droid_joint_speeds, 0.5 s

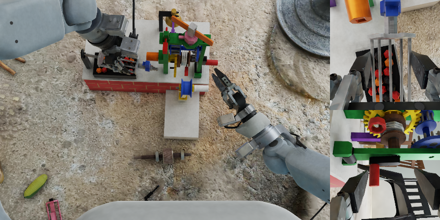R joints -42 50 -51 61 -42 -6 61, 479 -135 201, 80 59 10, -13 1 99, 63. L joints -26 -62 101 -69 -45 5 45, 505 109 204, -8 -32 -94, -97 23 1, 48. Camera 104 12 1201, 26 0 -97, -1 -100 0

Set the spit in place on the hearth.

[0.00, 0.00, 0.00, 0.00, 0.00, 0.00, 0.00, 0.37, 0.00, 0.03, 0.01, 0.03, 0.02, -0.05, 0.02, 0.95]
